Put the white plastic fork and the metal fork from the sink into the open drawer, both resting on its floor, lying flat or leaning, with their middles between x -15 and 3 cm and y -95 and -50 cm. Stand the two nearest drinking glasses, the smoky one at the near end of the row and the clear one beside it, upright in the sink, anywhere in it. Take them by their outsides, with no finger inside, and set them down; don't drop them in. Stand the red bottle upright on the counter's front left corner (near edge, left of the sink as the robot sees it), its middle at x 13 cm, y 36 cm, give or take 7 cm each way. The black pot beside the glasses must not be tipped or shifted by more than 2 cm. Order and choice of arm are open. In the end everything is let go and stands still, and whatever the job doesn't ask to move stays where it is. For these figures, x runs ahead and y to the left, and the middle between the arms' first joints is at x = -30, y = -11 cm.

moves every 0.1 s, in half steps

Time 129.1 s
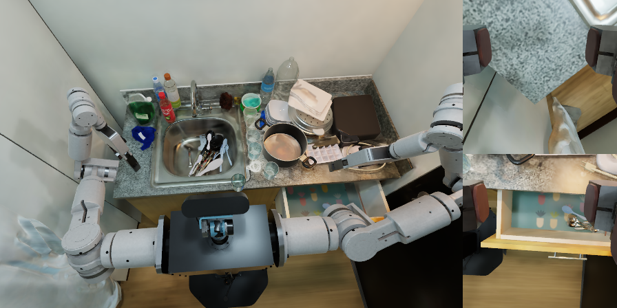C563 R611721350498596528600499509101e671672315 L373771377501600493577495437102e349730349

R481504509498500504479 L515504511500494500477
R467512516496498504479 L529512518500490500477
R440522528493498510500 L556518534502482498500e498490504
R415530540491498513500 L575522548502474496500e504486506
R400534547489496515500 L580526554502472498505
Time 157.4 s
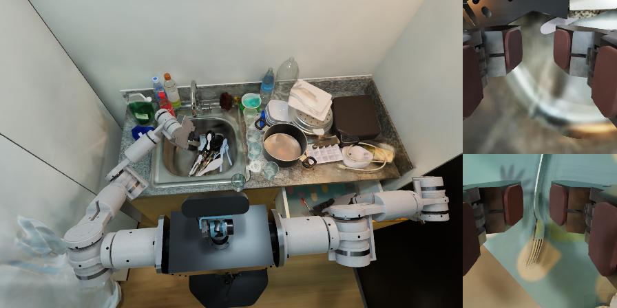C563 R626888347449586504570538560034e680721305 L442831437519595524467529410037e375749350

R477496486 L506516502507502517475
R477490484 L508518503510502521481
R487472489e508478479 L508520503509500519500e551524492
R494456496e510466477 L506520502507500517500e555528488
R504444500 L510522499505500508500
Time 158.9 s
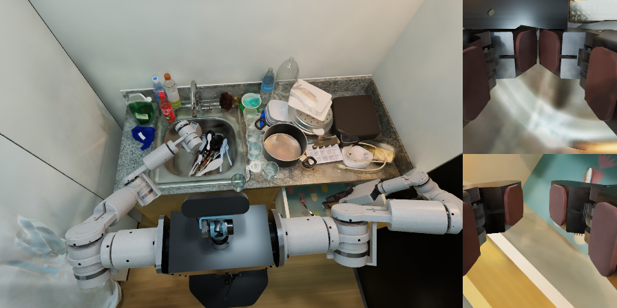C563 R625819341449586503570540559034e677674276 L444840438503595532461530413016e389757347

R512368507 Le509510493
R512368499
R512368501
R504370500e480486444
R496372500e484498447
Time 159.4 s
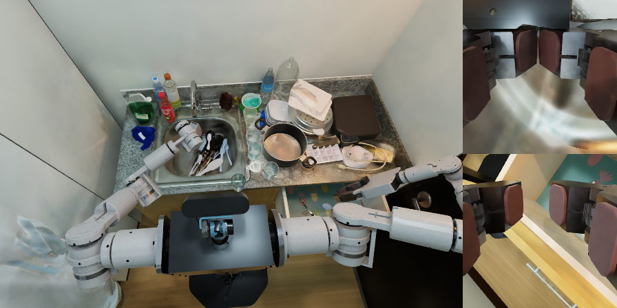C563 R626787340449586503570540559034e670665262 L444840438503595532460530413016e390757347

R467380510505502492540
R445392508503504488540
R429418505503502486517e490492477
R419442506501504486506e597692545
R425456508503502488500
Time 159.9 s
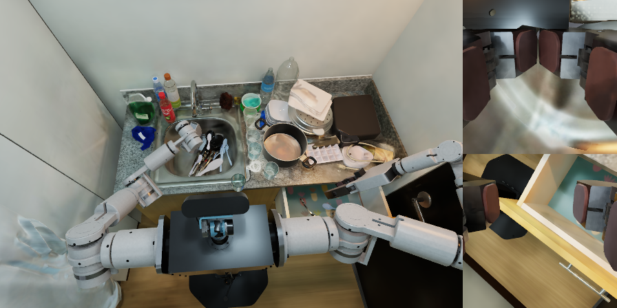C563 R610762339456590504577535553081e674676259 L445840438503595532461530413016e390757346

R423454534511498487500e584720695
R441458532511496485500e537608671
R460466525509496483500e513532625
R481480515507496492500
R496496504
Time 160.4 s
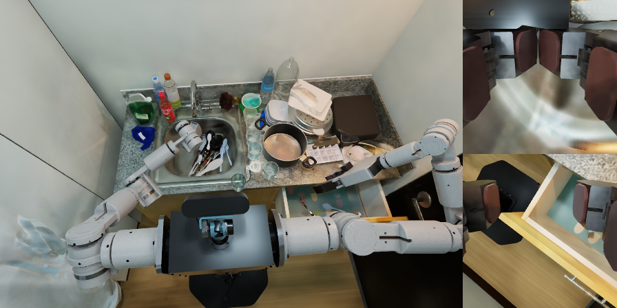C563 R598755343462592508578528556080e683701285 L445840438503595532461530413016e390757346

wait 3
L500502500
L500504500
hold
L500504500
L500504500
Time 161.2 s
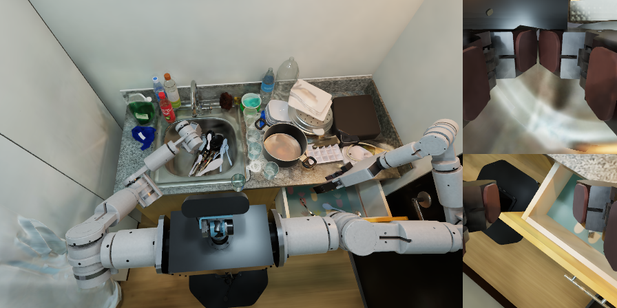C563 R598755343462592507578528556080e683701285 L444840438503595532461530413016e390758346

hold
L500504500
L500504500
hold
L500504500
